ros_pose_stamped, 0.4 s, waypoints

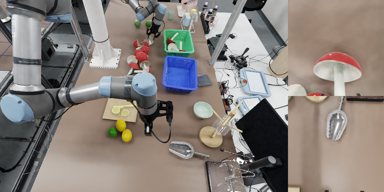R 434 -835 332, 10 -6 -99, -1 -100 5, 52. L 413 216 88, -28 1 -96, 96 -3 -28, 51. Camera 420 -1130 1011, -3 57 -82, 100 6 1
right_pose: {position: {x: 0.4344, y: -0.8348, z: 0.3320}, orientation: {x: 0.998, y: -0.006, z: 0.048, w: 0.028}}
right_gripper: {position: 0.0523}
left_pose: {position: {x: 0.4126, y: 0.2161, z: 0.0883}, orientation: {x: -0.709, y: -0.691, z: 0.099, w: 0.101}}
left_gripper: {position: 0.0515}

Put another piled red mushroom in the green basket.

right_pose: {position: {x: 0.4343, y: -0.8347, z: 0.3321}, orientation: {x: 0.998, y: -0.006, z: 0.048, w: 0.027}}
right_gripper: {position: 0.0518}
left_pose: {position: {x: 0.3995, y: 0.2161, z: 0.0518}, orientation: {x: -0.737, y: -0.671, z: 0.054, w: 0.063}}
left_gripper: {position: 0.0517}
